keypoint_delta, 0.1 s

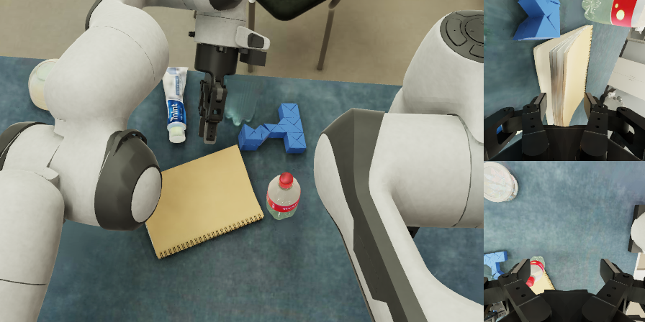R 193 708 266, -1 100 -5, -2 -5 -100, 85. L -62 929 475, -13 59 -80, 23 -77 -60, 46. Camera 1008, 0 91 41, 100 0 0

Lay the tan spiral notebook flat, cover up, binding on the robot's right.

L502504496500501502501495495
